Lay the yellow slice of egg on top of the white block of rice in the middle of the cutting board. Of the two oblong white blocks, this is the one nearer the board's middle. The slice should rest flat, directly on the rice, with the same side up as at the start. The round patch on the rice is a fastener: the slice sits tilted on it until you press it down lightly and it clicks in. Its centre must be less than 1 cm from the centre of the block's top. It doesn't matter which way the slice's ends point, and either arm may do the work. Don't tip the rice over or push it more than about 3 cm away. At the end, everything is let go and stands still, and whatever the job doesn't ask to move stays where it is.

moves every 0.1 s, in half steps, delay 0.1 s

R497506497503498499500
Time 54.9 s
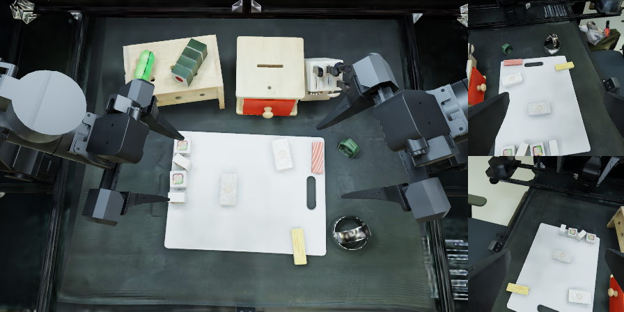C575 R531597275425563482474497597087 L478614273575565492485505401087

R490526489509490493500
R480556476521480487500
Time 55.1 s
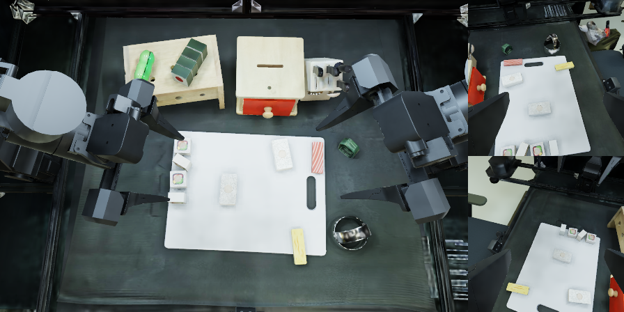C575 R531599274426565482472495596086 L478614273575565492485505401087

R473582462530470480500
R473606451537460475500
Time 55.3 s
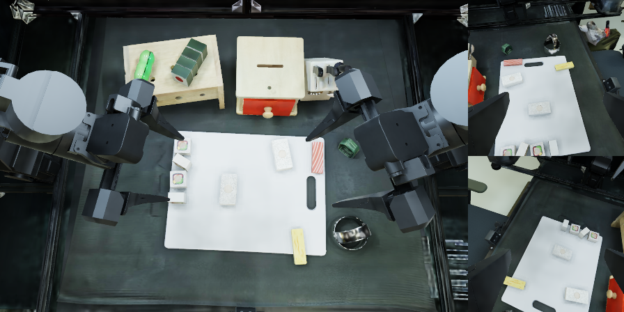C575 R528606270432571481461488591086 L478614273575565492485505401087

R477622447542450473500
R485638443544442469500
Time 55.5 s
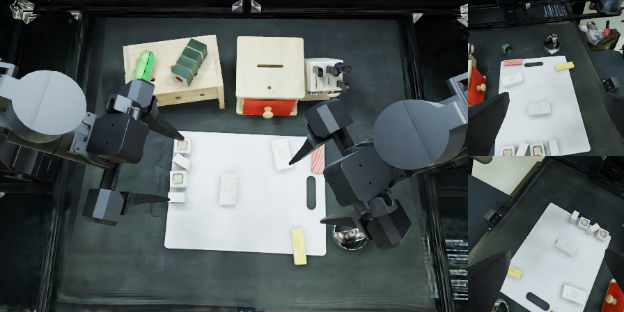C575 R526618265443580481445480581086 L478614273575565492485505401087

R496650444545438467500
R509650445543434466500
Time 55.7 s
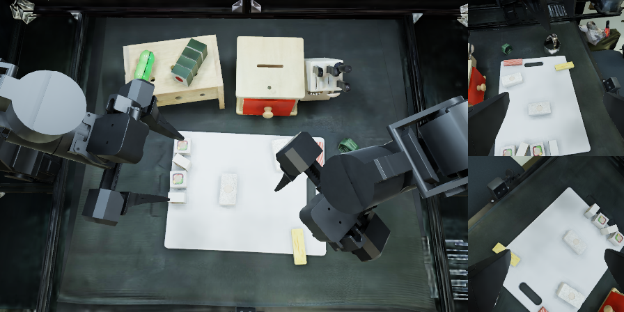C575 R525633260457589483427477564086 L478614273575565492485505401087

R521650450540432467500
R532644457536432468500
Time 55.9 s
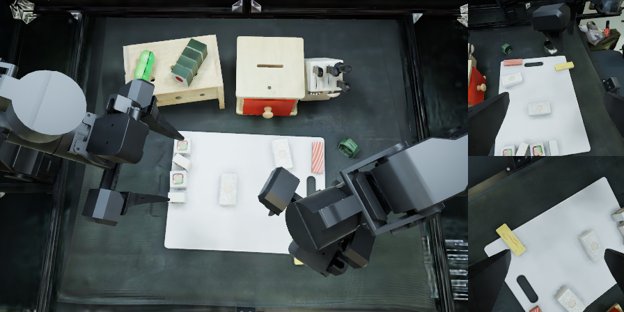C575 R527648255472595487411479541086 L478614273575565492485505401087

R538632467530436467500
R540614474523444471500
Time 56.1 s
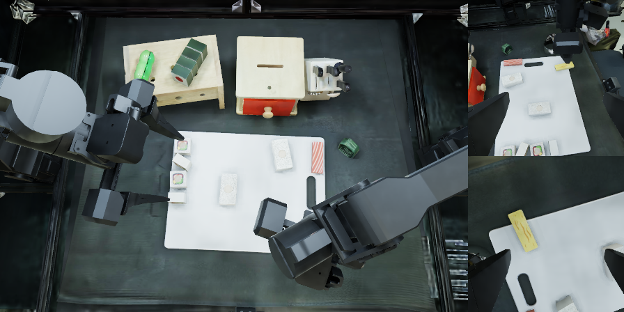C575 R530661251485599492402487518086 L478614273575565492485505401087

R538592482519452476500
R532566488514464482500
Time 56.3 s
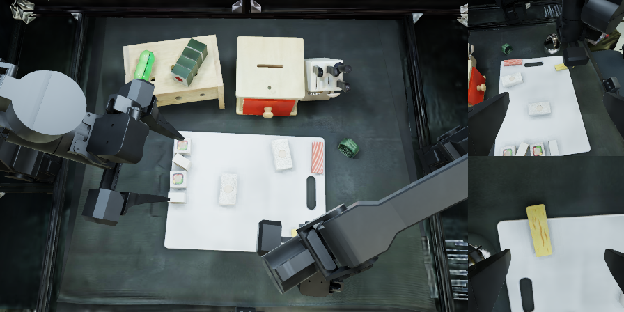C575 R534671250495600497400495500086 L478614273575565492485505401087

R518538493507478488500
R507516499502492494500
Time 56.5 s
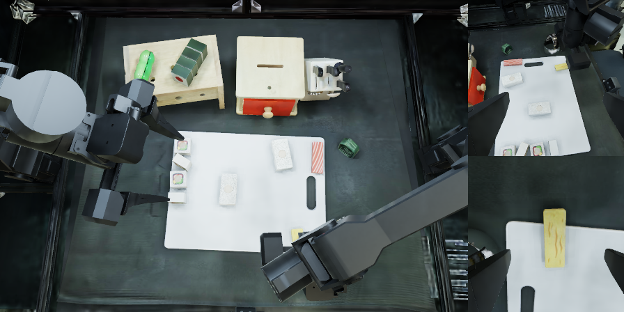C575 R537675249500600500400500491086 L478614273575565492485505401087

hold
hold
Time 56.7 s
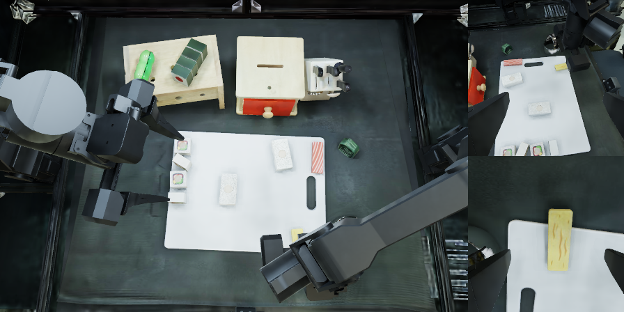C575 R536676249501600500400501490086 L478614273575565492485505401087

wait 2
R497510501500500500486
R497522501502502501486
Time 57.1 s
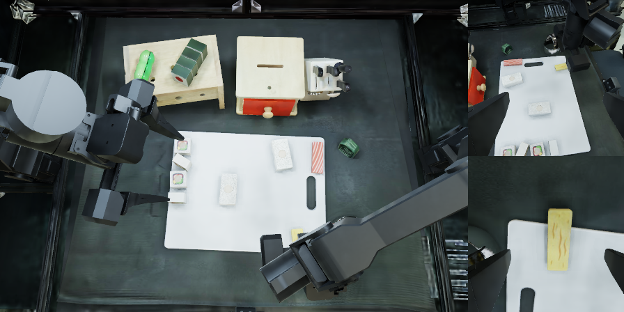C575 R536676249501600500400501490077 L478614273575565492485505401087

R497526503502502501482
R497526503500500500492
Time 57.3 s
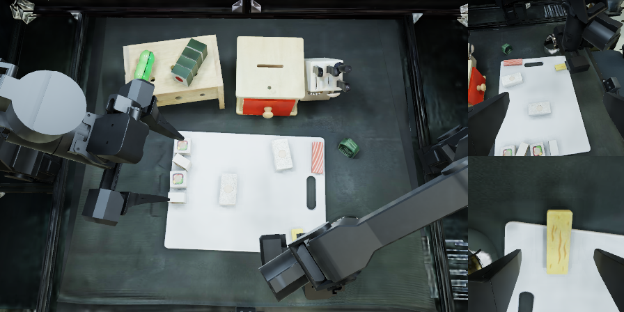C575 R536679249500600500400500491065 L478614273575565492485505401087

R497518501500500500494
R498516499500500500495
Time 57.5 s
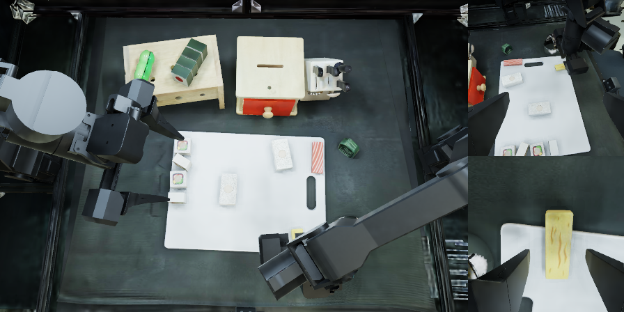C575 R536681250500600500400500491061 L478614273575565492485505401087

R500518500500500500486
R501516498
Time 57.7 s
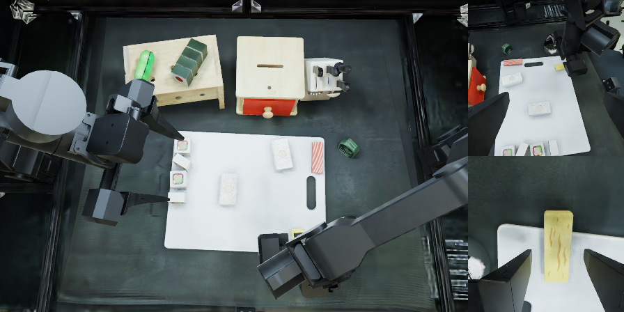C575 R536682249500600500400500491045 L478614273575565492485505401087

R500510500500500500492
R500510500500500500488
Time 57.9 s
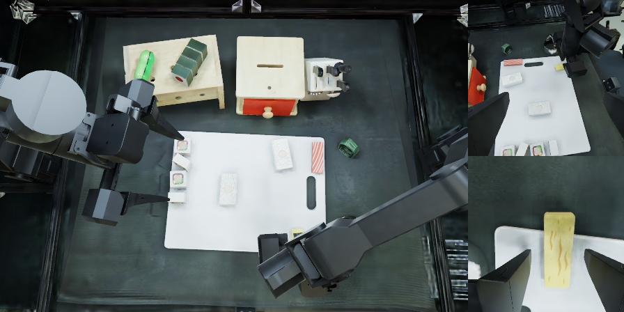C575 R536683249500600500400500491036 L478614273575565492485505401087

R500506500500500500481
R500504500500500500481
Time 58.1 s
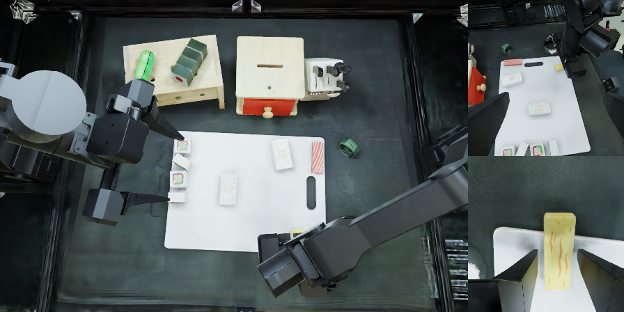C575 R536684249500600500400500491026 L478614273575565492485505401087

R500500500500500500491
R500500500500500500495
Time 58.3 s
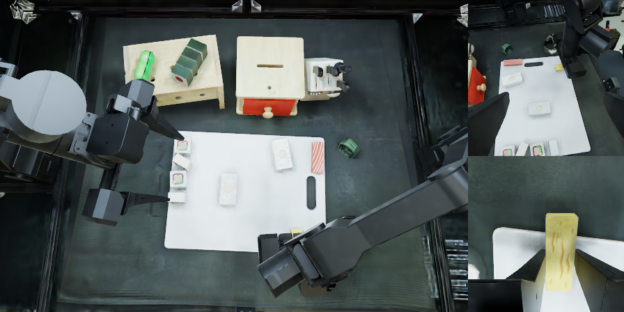C575 R536684249500600500400500491022 L478614273575565492485505401087

R500500500500500500495
R500500500500500500495
R500492500500500500505
R502484501
R500476500
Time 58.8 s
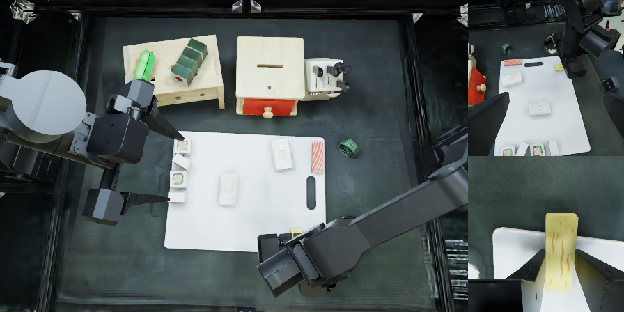C575 R536683249500600500400500491022 L478614273575565492485505401087

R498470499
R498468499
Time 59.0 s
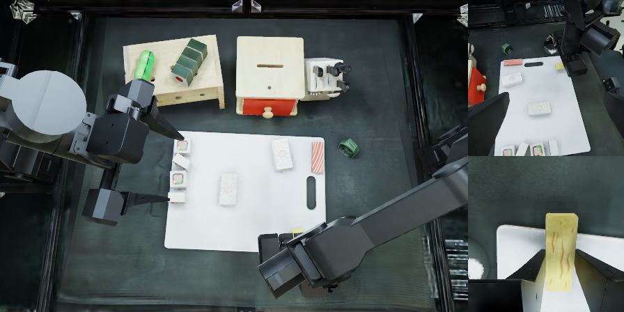C575 R536680249500600500400500491022 L478614273575565492485505401087

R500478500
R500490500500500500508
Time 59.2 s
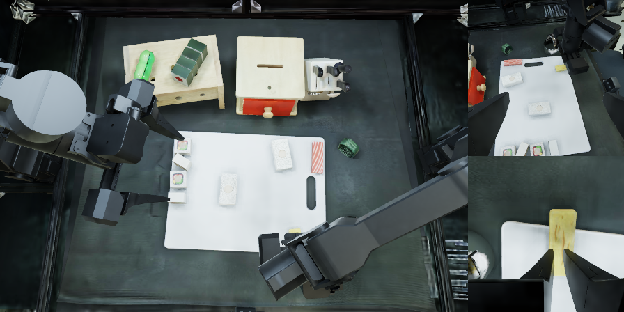C575 R536678249500600500400500491020 L478614273575565492485505401087

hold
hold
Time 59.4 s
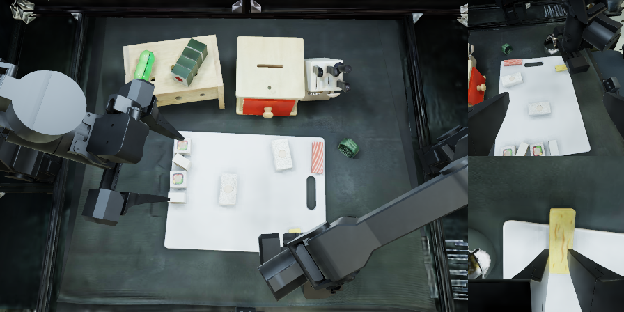C575 R536677249500600500400500491017 L478614273575565492485505401087

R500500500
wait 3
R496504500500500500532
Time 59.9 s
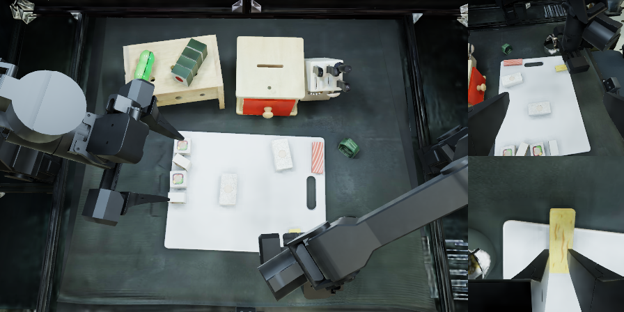C575 R536677249500600500400500491017 L478614273575565492485505401087

R489510500500500500532
R491518500500500500519
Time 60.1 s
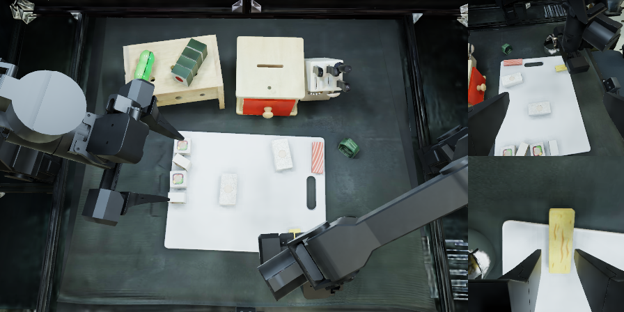C575 R535678249500600500400500491051 L478614273575565492485505401087

R497524501
R500516500
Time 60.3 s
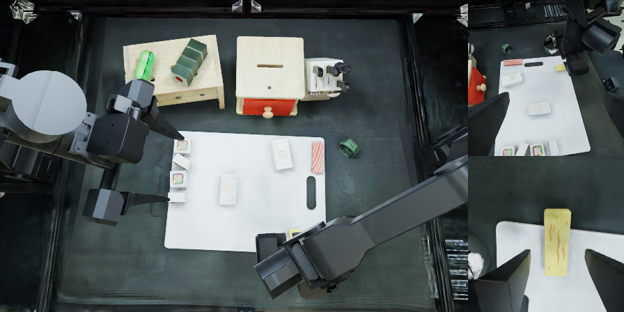C575 R534680250500600500400500492050 L478614273575565492485505401087

R500514500
R500516500
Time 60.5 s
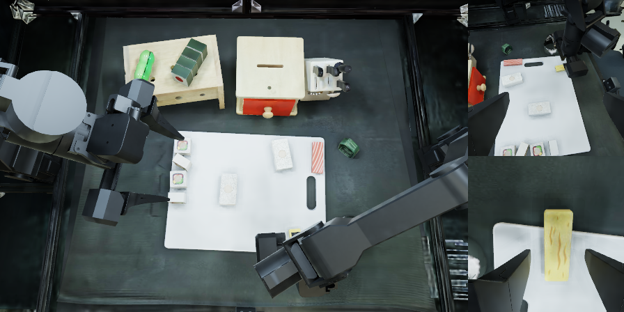C575 R534681250500600500400500492050 L478614273575565492485505401087

R500516500
R500512500500500500487
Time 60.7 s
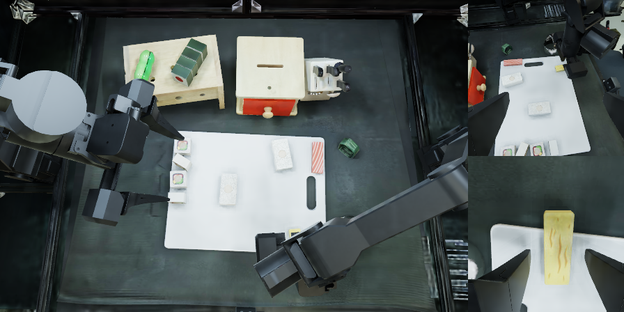C575 R534683250500600500400500492050 L478614273575565492485505401087

R500512500500500500487
R501508498500500500479
